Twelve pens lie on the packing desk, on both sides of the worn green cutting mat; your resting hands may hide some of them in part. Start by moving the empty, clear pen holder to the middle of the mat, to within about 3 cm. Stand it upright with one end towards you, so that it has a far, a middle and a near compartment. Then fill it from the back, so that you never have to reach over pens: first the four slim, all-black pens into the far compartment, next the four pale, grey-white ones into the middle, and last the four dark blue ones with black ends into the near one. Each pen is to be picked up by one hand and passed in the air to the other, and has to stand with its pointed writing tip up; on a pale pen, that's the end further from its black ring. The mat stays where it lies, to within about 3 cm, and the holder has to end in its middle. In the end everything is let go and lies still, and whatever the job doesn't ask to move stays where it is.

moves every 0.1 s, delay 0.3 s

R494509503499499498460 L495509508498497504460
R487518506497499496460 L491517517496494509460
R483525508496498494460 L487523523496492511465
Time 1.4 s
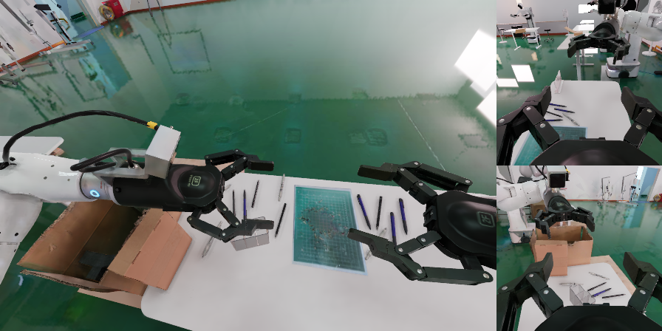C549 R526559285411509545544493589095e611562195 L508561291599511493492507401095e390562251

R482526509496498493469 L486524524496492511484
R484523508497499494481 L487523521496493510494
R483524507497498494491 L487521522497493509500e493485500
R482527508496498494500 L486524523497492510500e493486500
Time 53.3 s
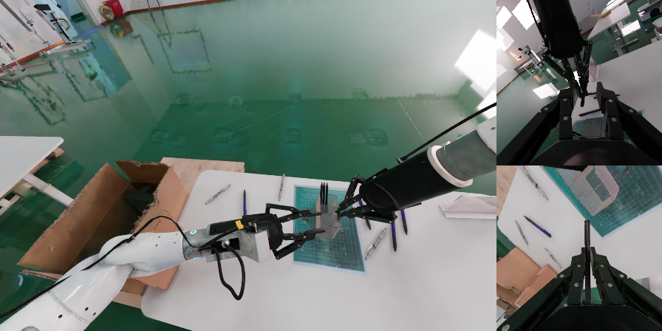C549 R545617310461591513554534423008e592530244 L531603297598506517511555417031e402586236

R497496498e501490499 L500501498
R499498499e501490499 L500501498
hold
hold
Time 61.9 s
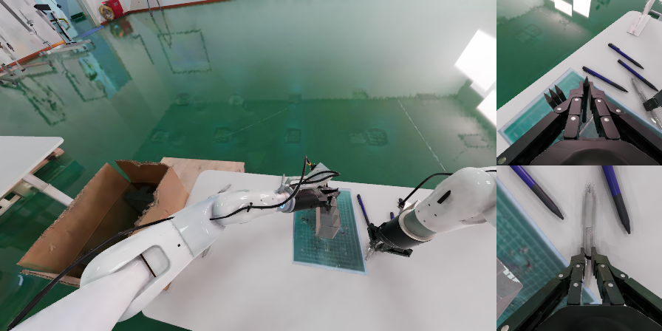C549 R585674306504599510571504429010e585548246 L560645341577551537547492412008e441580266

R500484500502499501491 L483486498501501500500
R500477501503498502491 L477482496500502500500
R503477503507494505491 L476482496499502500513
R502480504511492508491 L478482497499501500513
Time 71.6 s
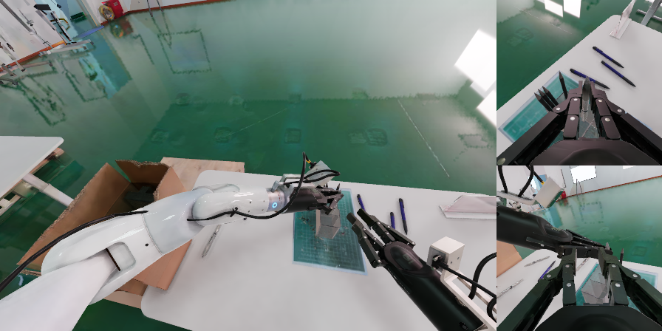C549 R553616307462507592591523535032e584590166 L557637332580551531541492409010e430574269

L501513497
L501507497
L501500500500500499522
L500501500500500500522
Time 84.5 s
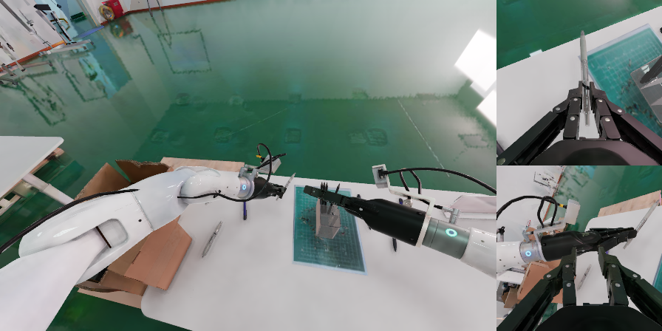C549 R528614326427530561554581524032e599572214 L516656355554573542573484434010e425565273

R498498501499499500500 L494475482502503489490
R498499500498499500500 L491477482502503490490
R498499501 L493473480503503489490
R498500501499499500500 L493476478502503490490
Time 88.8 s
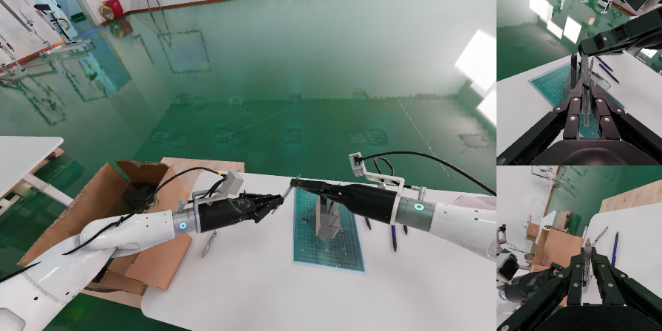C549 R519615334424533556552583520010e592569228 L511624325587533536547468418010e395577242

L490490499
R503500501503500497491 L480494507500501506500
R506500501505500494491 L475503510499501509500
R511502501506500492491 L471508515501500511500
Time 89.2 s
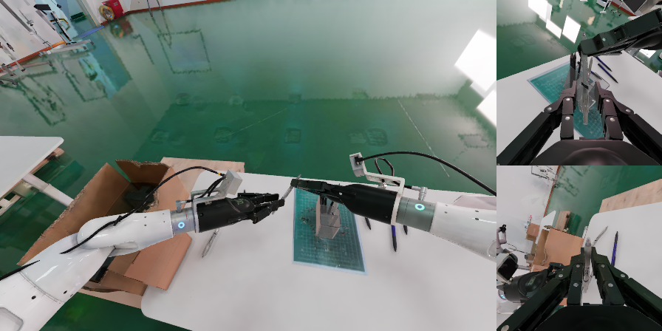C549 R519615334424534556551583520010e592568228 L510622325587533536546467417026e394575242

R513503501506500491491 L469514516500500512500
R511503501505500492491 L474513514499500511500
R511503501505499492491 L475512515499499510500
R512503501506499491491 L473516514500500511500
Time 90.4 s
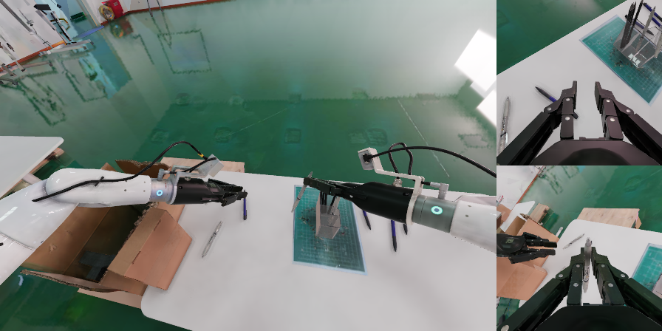C549 R529615335434541563572557539010e600566220 L480636341565567536558487420026e391557256

R516501502507500490491 L474519515499499512500
R511500502505500493491 L484512509499499508500
R510502500504500493491 L485512510500499508500
R512501500506499491491 L478517512499498511500
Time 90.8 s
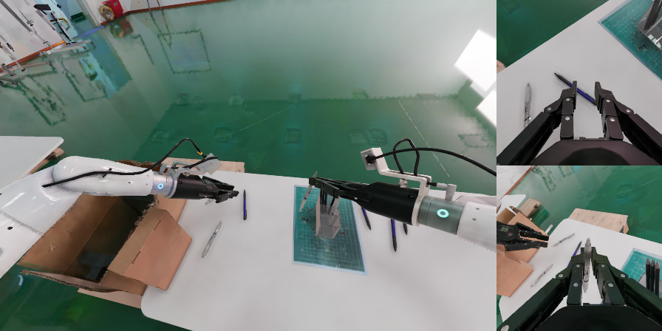C549 R533615335438544565578545544010e602565217 L471642346554576536561494421026e394555260

R514500501507499490491 L474520514499498512500
R510502501505500493491 L486512510500499508500
R510501501505500493491 L485513509499498508500
R511502500505500492491 L481515511499498510500
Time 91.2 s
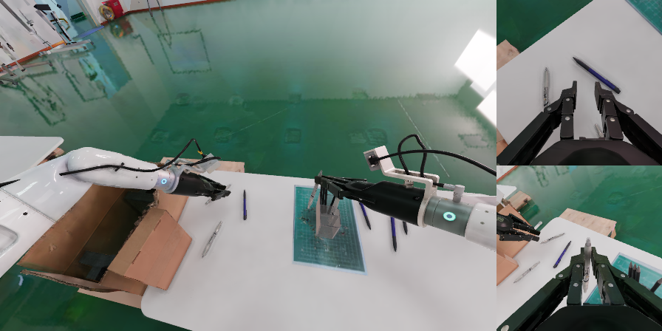C549 R537615335442545568582532548010e604564214 L461648352542583537564502423026e398553265

R512501501505500492491 L481515511499498510500
R508501500504500494491 L488511507500499507500
R507501500503500495491 L490508506500499506500
R506502499502500496491 L490508506500499506500
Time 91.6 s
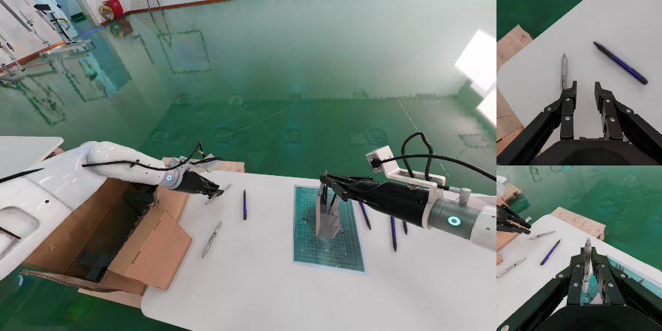C549 R540615335447546571584519550010e606563211 L453654356529588537566510425026e403553269

R506501500502500497491 L493506505500499505500
R505501500502500497491 L495506503499500504500
R504500500502501498491 L495505503499500503500
R504500500502501498491 L496504502500499503500
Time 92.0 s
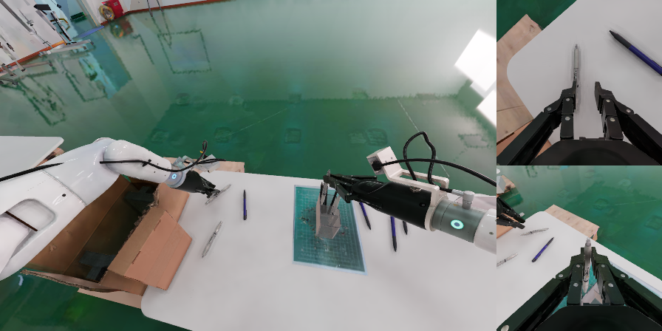C549 R542615335450546573585512551010e607563209 L448657359521590538566516427026e407552272

R504502499 L496505502
R504501500501500498491 L497505503500500503500
R503501500 L497504502
R502500500
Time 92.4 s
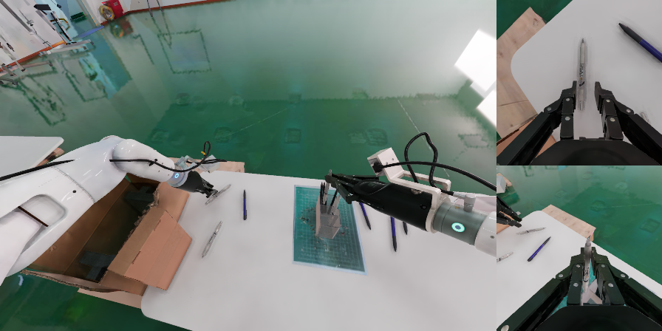C549 R544615335451546574586508551010e608563208 L445659360516591538566519427026e410552273

hold
hold
hold
hold
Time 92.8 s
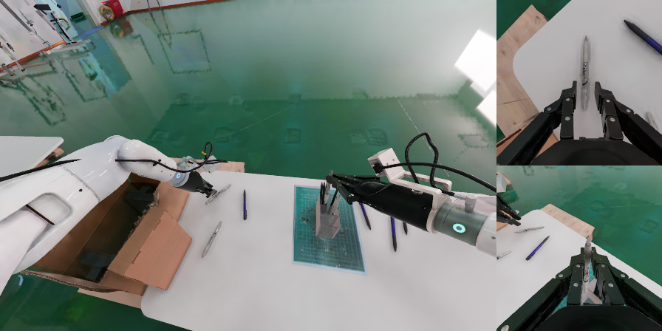C549 R544615335452546575586507551010e607564208 L444660361514592538566520428026e411553274

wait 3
R501515498501500500491 L498511502
R501530495503500500491 L497521504
R499538493 L498524502
R499535495 L501521502
R498528497 L501517502
R496529496 L501514501
R496531496 L501512501
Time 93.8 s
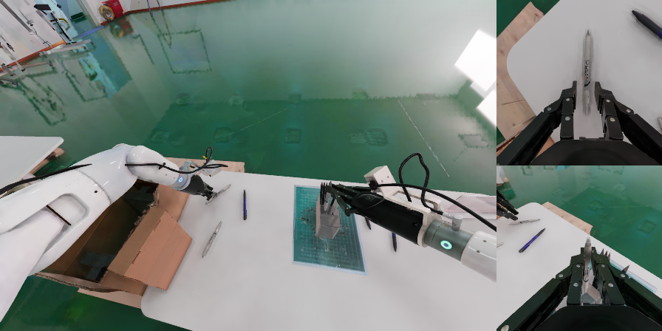C549 R545627333452544576586504552010e603571205 L443668363513592538566520427026e415556275

R496521497 L501507501
R496513498 L501505500500499500490
R498512500 L501504501500499500490
R497513498 L500504500500500500476
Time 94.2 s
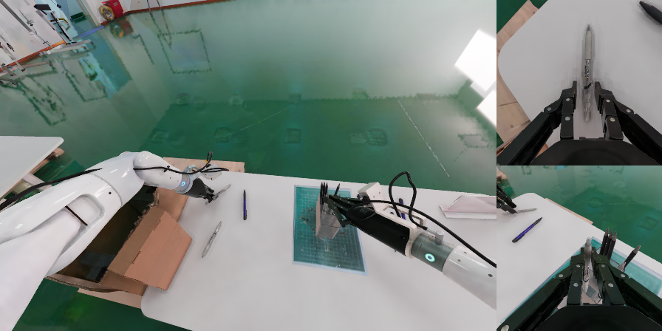C549 R545640332452544576586504551010e597579205 L442673363514592538566520427026e419559275

R497506499 L501502500500500500481
R498500501500500501523 L501500500500500500491
R499500500500500501523 L500500500500500500491
R501496497500500501518 L500496499500500500491
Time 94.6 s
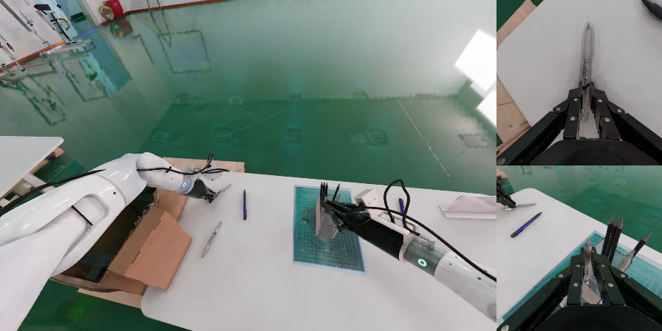C549 R544645331452544576586505551010e595581205 L442674363513592538566520428009e420559275

R504492493500500501505 L500492499
R508486487499500502500 L499484499500501499491
R511482483498500503500 L499477499
R505482485496499506500 L508474497500501495491
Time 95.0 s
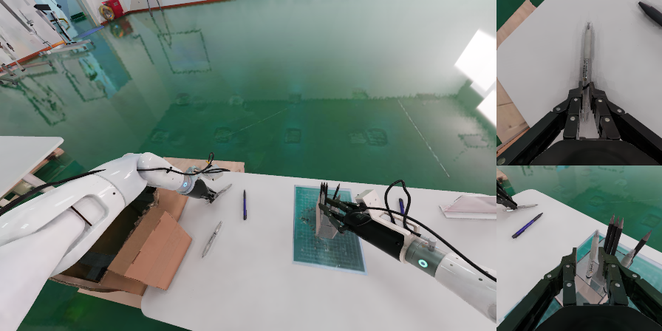C549 R545644330452544576586506551031e595581204 L443673363514592538566520428009e419559275

R498484489494499508500 L517475494500503492491
R491484496495500509500 L522479491500502489491
R487486499495500509500 L527481490501502488491
R486490499495500507500 L521487489501502491491
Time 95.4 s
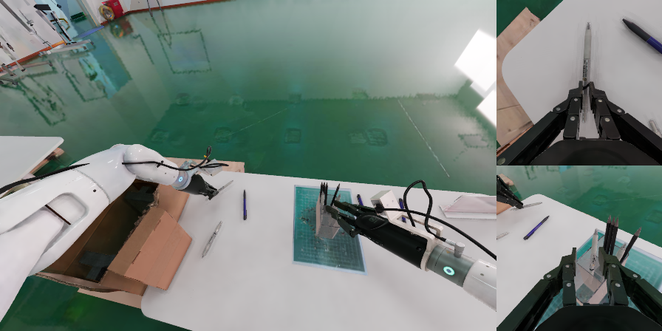C549 R547638324449544574585514551032e600577200 L447665362519591537565516426009e413556274

R486490502496500507500 L521488489501502491491
R485492504495500508500 L525486489501502489491
R482491505494501509500 L528486487501502489491
R487493503497500505500 L517491492501501493491
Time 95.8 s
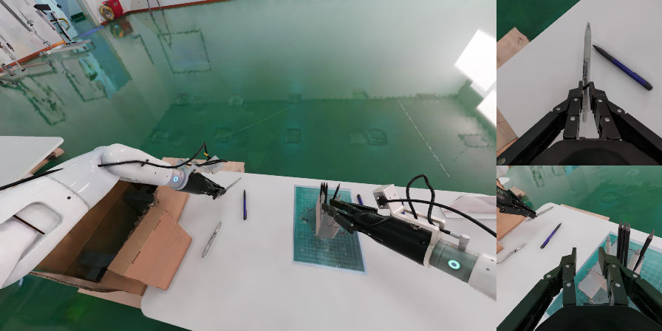C549 R543633324444543571583528548032e602575202 L458657357534587537564508423009e406556270

R486493504497500505500 L518491491501502492491
R482493506495501508500 L523488488502502490491
R478491507495500509500 L529486485502501488491
R486494504497500506500 L517492490502501492491e493512487
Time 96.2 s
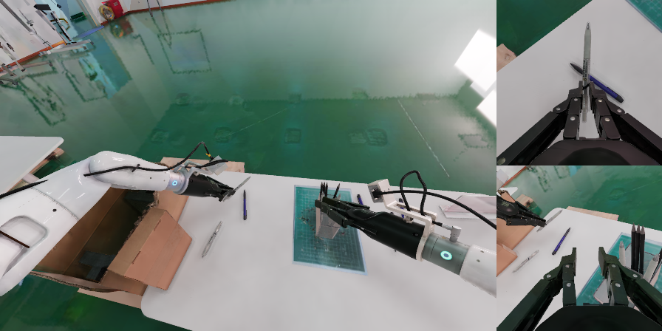C549 R538630325440542568580540545032e601574206 L468653353547581537561500421009e402558266

R485494505496500506500 L515492490502501493491e494512486
R480494506494501508500 L523489485502501490491
R476491507495500509500 L529487481502501488491
R486495505497500505500 L515493490501500493491
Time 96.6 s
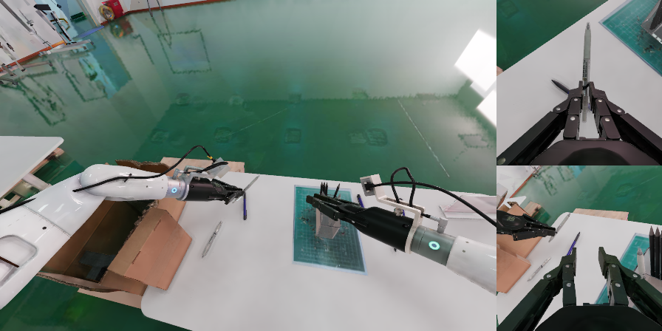C549 R531628327437541566576551541032e599574210 L478648348558572538559495419009e398562260

R486495506496500505500 L515492489502500493491
R483494507495501506500 L520488488504500491491
R481493506496500506500 L519492484502500492491
R487495505498500504500 L513494490501500494491
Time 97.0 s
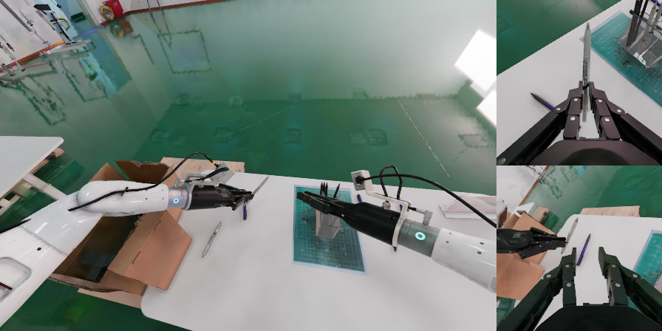C549 R525626330434539564571561536032e596575214 L488643343568563539556490418009e396567255

R489496504498500504500 L512493492502500495491
R490497504497500503500 L511494493501499495491
R491496503498500503500 L509495492501500496491
R493496503499500502500 L507496495501500497491
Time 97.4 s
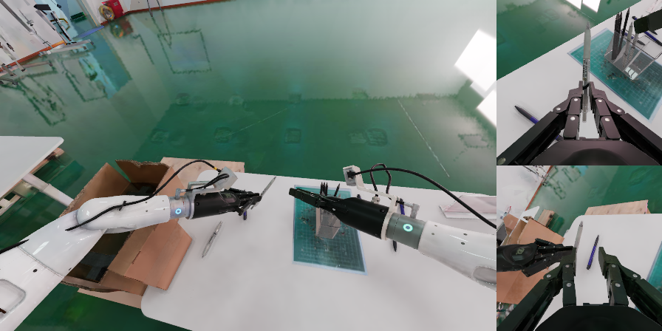C549 R519624332431538562566568532032e594575218 L494640338574554540555487417009e395571249

R494498502 L506497496501500497491
R494498503499500501500 L506496496501500497491
R495497503499500502500 L506497495501499497491
R495497503 L506497495
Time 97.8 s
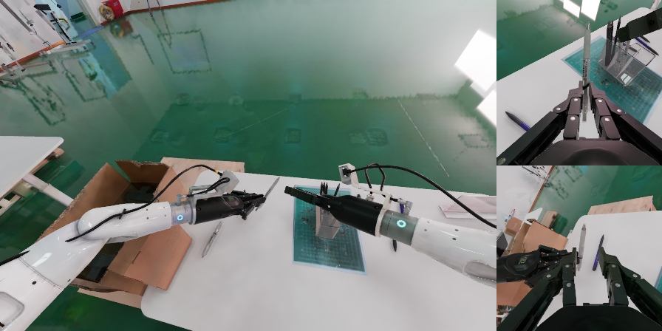C549 R516624333430537561564571530032e593575220 L498638335576550541554486417009e394573246

R496497501499500501500 L505498496500500498491
R497497501 L502498499
R499498501
R501499501
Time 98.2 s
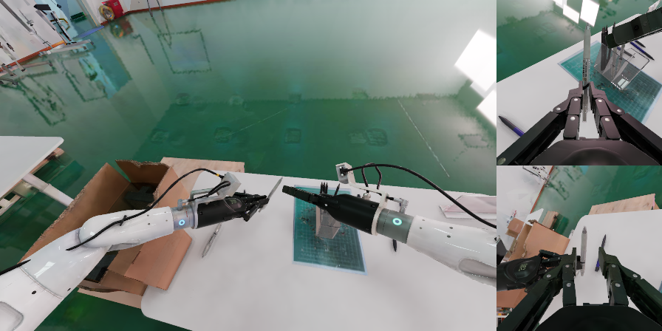C549 R514623334430537561563573528032e592575221 L500637333578547542554485417009e394575243

hold
R494501508
R488502516
R483503516
R483504512
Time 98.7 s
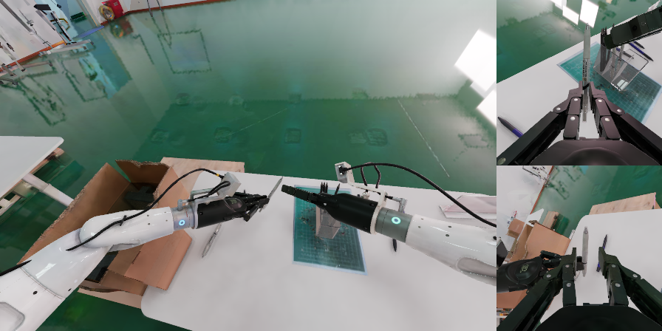C549 R514623335430537561563573528032e591575222 L500636333578546542554485417009e395575243

R488504507501499500489
R493501505501500500489
R497498503500500501472
R497499502500500500477
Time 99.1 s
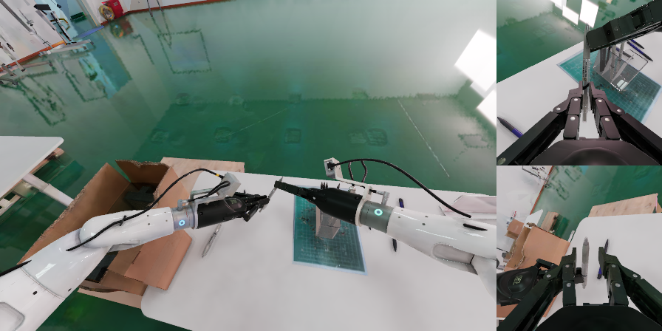C549 R508625340430537561563573528030e586575227 L500636333578546542554485417009e395575243

R499499501501500500488
R501500501501500500491
R501500501500500500491 L500500500500500500520
R501500501500500500491 L500500500500500500520
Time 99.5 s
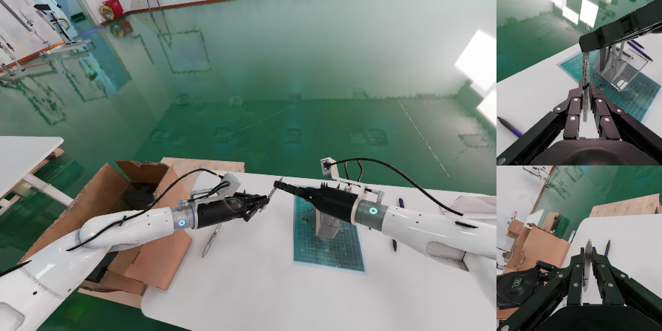C549 R507625341430537561562573528010e584575229 L500636333578546542554485417009e395575243

L495495498499500501516
R499498501 L489490496497500502500
R502496499502499498491 L480494499495500505500
R508495499504499496491 L475500500492499507500
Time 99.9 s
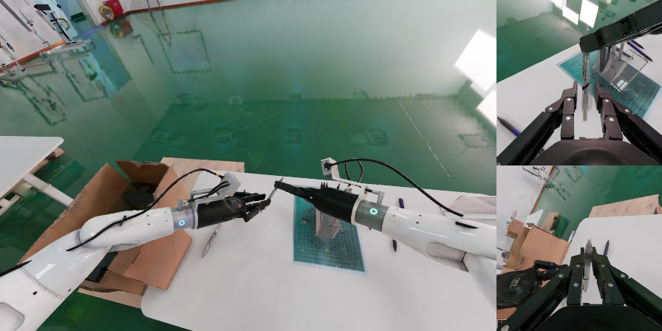C549 R508626341430537561563573528010e584575229 L500636333578546542554484417026e394574243

R516495498505499493491 L471506500490498510500
R519495497506498491491 L468510500490498511500
R522494497507498490491 L466514500490496513500
R524492497508498489491 L464517500489494513500
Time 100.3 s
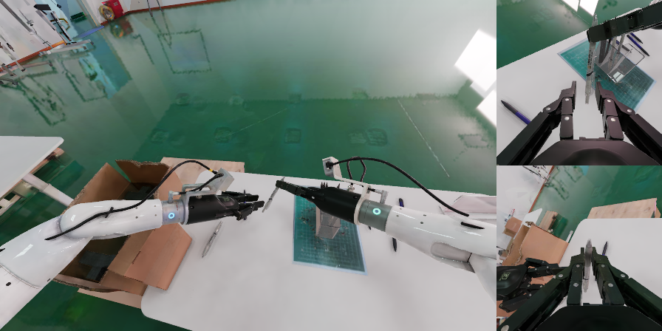C549 R509625340431537562565569532010e586575227 L493635331574556537556478420028e390566247

R516495498505499493491 L477509501495498509500
R516495499505499492491 L477511501494497509500
R520493497507498489491 L471516498491494511500
R519493499506499492491 L478512500494496509500
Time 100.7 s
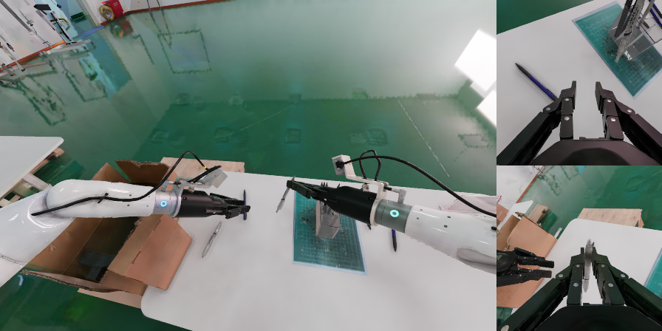C549 R517623338434541563573557539010e593572223 L481641330562572531564475428028e389557253

R520494498506499492491 L478512498495496509500
R523492497508498489491 L473517496493494511500
R520494498506499491491 L478513497495496509500
R519494498506499491491 L479513498495495510500
